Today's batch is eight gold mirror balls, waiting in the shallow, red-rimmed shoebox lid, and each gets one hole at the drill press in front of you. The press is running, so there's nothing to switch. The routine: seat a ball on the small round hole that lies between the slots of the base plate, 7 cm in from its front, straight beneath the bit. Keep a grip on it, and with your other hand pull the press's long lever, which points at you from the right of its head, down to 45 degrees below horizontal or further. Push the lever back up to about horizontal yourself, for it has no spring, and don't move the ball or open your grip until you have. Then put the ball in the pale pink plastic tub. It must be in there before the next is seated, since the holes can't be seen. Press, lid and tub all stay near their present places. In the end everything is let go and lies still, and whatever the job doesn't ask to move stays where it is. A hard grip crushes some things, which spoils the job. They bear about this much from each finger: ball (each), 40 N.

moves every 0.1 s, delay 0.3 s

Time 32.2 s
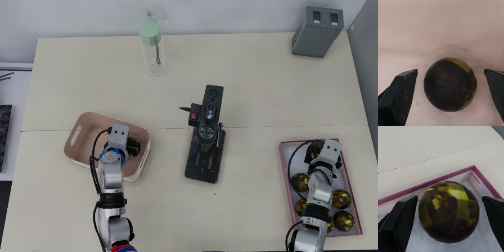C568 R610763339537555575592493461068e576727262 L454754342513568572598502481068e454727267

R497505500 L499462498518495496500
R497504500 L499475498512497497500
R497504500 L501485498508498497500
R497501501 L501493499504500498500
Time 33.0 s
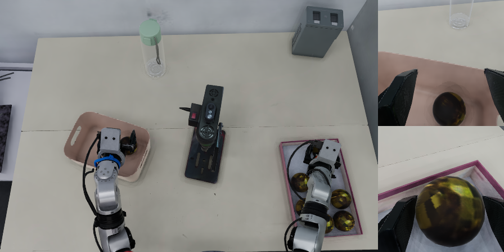C568 R610765339536556574592492461068e575726263 L453734342508541591600501491068e455732263

L502502499
L501502499
hold
hold
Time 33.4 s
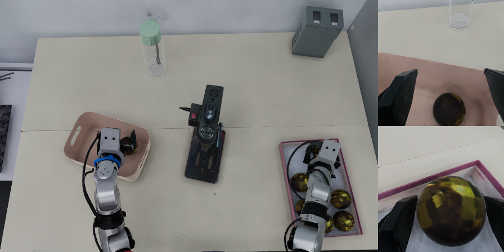C568 R610765339536556574592492461068e575726263 L453734342509541591599500490068e455732263

hold
R500500500499500500494 L499500499500500500513
R500500500499500500494 L500500500500500500513
R500501499499500500487 L500500500500500500508
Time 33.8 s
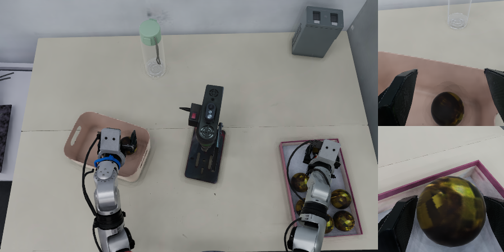C568 R610765339536556574592492461068e575726263 L454734342510541591599500490068e455732262

R501501499500500500487
R501501499500500500490
R501501499500500500492
R501501499500500500494
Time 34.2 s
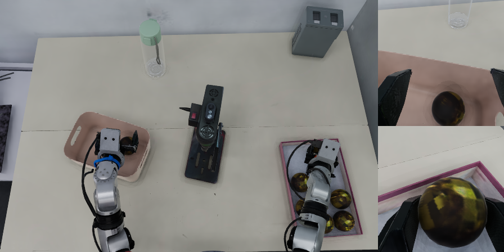C568 R609764339536556574592492462057e575726263 L453734342509541591599500490080e455732262

R501500499500500500494
R500489498501498498504
R499477497501495496500
R487467496502488492500
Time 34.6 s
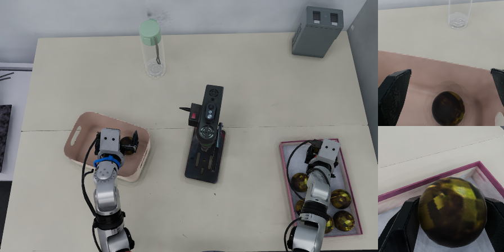C568 R609764339536556574592492462057e576727262 L453734342509541591599500490080e455732262

R475463495503481489500
R464470493502476487500 L504501498501502500500
R459475492503475486500 L508501497501505500500
R457482490503475485500 L512501495502507500500
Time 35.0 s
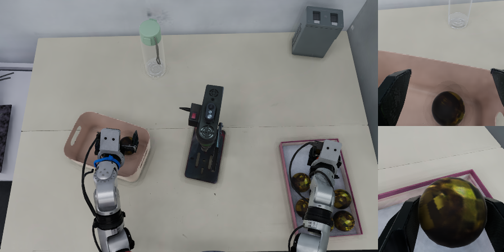C568 R607757336532553578595483473057e579728257 L453734342509541591599500490080e454733262

R457485489504476485500 L513501494502508500500
R458488488506476484500 L517502492502511500500
R458490488507476484500 L521502490503513500500
R458491487508476484500 L524502488503515499500
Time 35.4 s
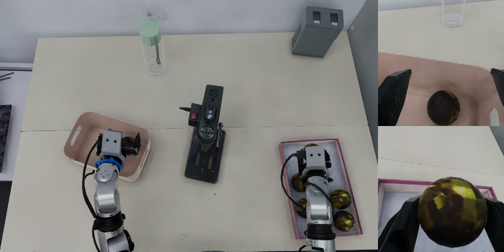C568 R592752332515549586594466502057e583730248 L456735340515539591599500484080e454734260

R458491487509477484500 L526501487504515499500
R458491486510477485500 L527502485504516499500
R458492486511477485500 L528503483504516499500
R458492485512478485500 L530503481504516499500
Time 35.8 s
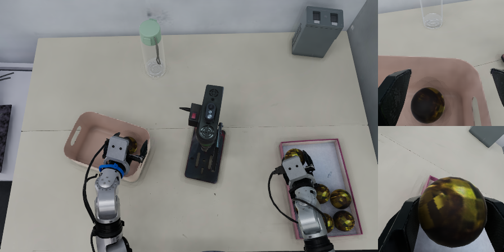C568 R577751328497542591581448526057e586730241 L464736336531536588595499467080e453736256

R458493485512478485500 L530502479504516499500
R459493484513478485500 L531503477504516498500
R459495484513478485500 L532504476504516497500
R458496483514478486500 L532505474504515497500
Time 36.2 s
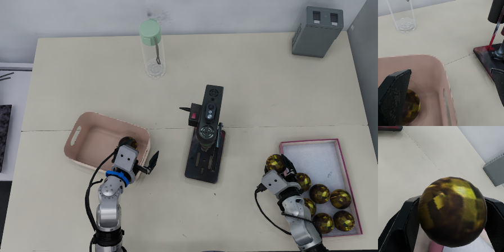C568 R561750323478534592560431540057e587729237 L473738329547532582587499450080e452738250

R457496483514479486500 L531505473503514497500
R456495483515479487500 L531505472503513497500
R456495483516479487500 L530505471503512497500
R456497483516478488500 L530506470503512497500
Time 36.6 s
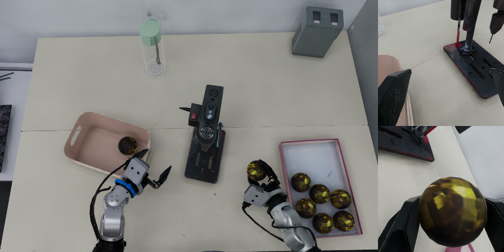C568 R546749317458527587535416542057e588728238 L483740320562527573576499435080e452741243

R456497483517478489500 L529506471503511498500
R456499482517479490500 L529506471503511498500
R457500482517480491500 L529507471503511498500
R461500484515482493500 L534510480502510499500
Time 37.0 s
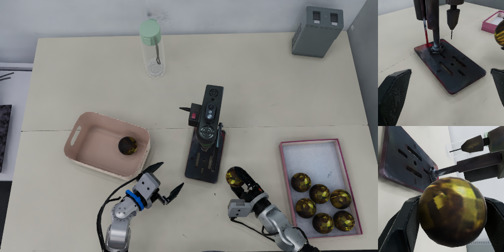C568 R529748312439519577510406532057e587728241 L493742309573522564566498425080e454743236

R466501486514484494500 L541511488502509499500
R477501491510489496500 L539512502501505501500
R486500495507494498500 L533513512
R495499500503498499500 L524513514
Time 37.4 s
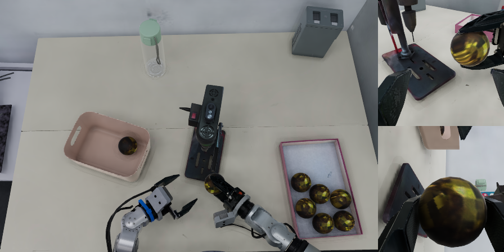C568 R514747306423514563494401514057e584730246 L506743301582517554555498417080e457744233

R498498502 L519514511497500502500
R500497503 L510512505497499502500
R501498504 L504509501
R501497504 L500507499
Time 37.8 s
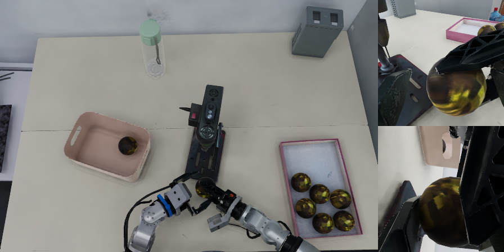C568 R510748304419513558490401508057e582731248 L516745305584516553553499415080e461746238

R501497504 L500506499
R501497503 L500505499
R501498503 L500505499
R501498502 L500504499
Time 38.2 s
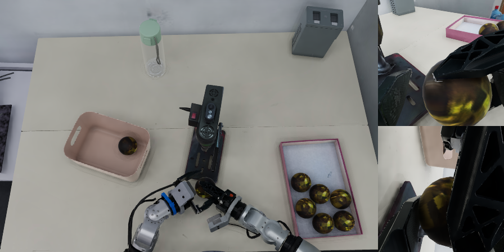C568 R510748304420513558490401508057e582731248 L517746306583517553554499416081e462747239

L500502500
L500501500
hold
hold
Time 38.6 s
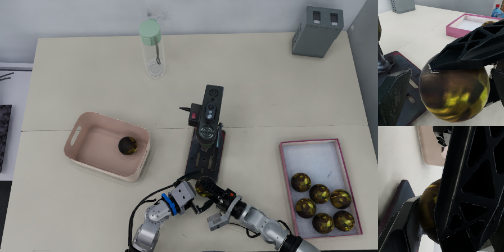C568 R510747305420512559490401508057e582731248 L517747305583518553554499416081e462747239

hold
L500500500500500500494
L500500500500500500494
L500500500500500500487
L500500500500500500487
L500500500500500500487
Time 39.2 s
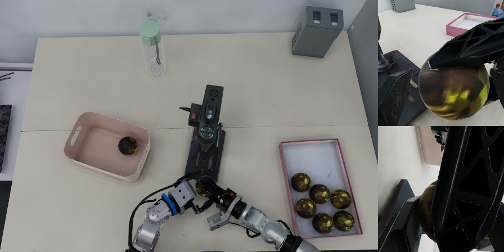C568 R510747305420512559490401508057e582731248 L517747305583519553554499416074e462747239

L500500500500500500487
L500500500500500500487
L499500501501500500491
L499500500501500500492
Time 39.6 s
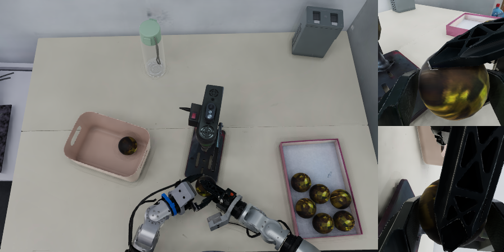C568 R510747305420513559490401508057e582731248 L517747305583519553554499416057e462747239

L499500500500500500494
L499500500500500500504
hold
hold
